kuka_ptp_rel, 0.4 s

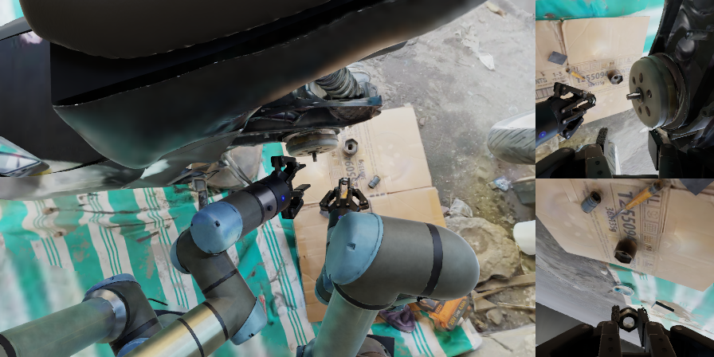R joints 86 -48 150 -254 -92 -21, 489 -175 211, 87 -8 -49, -10 94 -34, 21. L joints 40 -101 130 -164 -86 32, 448 -35 427, 50 -49 -71, 86 29 41, 44. Camera 270 24 1219, 20 2 -98, 11 -99 0

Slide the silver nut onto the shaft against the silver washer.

R: PTP_REL {A1 4.47, A2 4.16, A3 -0.31, A4 -13.08, A5 -0.11, A6 14.56}
R: GRIP(0.0)
L: GRIP(43.8)
